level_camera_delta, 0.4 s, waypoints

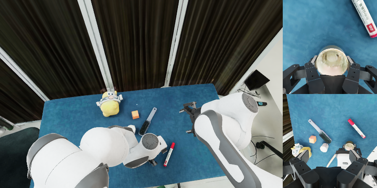R 194 805 304, -42 90 15, 28 29 -92, 85. L 32 1085 200, 0 100 0, 51 0 -86, 55. Camera 1110, -1 87 49, 100 1 0

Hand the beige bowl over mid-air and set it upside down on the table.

R494502500505494509500 L500475500500500500460
